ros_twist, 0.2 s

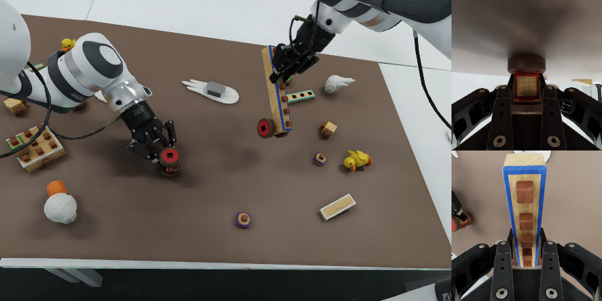R 561 -222 197, -13 34 -93, 35 -86 -36, 32. L 386 42 36, -63 -60 -50, 69 -72 0, 32. Camera 8 11 714, 52 -15 -84, -2 -99 16

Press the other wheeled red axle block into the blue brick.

right_twist: {linear: {x: 0.000, y: 0.000, z: 0.000}, angular: {x: 0.00, y: 0.00, z: 0.00}}
right_gripper: {position: 0.000}
left_twist: {linear: {x: 0.000, y: 0.000, z: 0.002}, angular: {x: 0.01, y: 0.00, z: 0.01}}
left_gripper: {position: 0.000}
